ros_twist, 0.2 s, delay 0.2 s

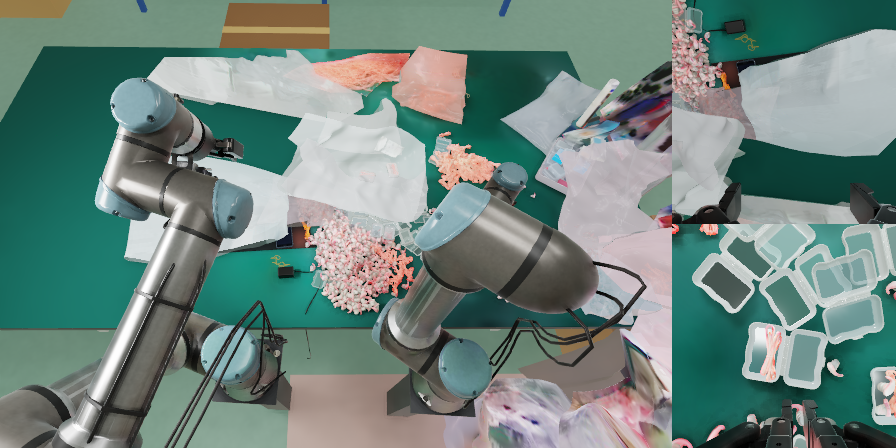R 417 -364 39, 0 0 -100, 100 -7 0, 12. L 373 313 420, 45 0 -89, 0 100 0, 87. Camera -154 31 1078, 49 1 -87, 5 -100 2

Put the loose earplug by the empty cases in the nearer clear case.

right_twist: {linear: {x: 0.000, y: 0.000, z: 0.000}, angular: {x: 0.00, y: 0.00, z: 0.00}}
right_gripper: {position: 0.000}
left_twist: {linear: {x: 0.000, y: 0.000, z: 0.000}, angular: {x: 0.00, y: 0.00, z: 0.00}}
left_gripper: {position: 0.087}
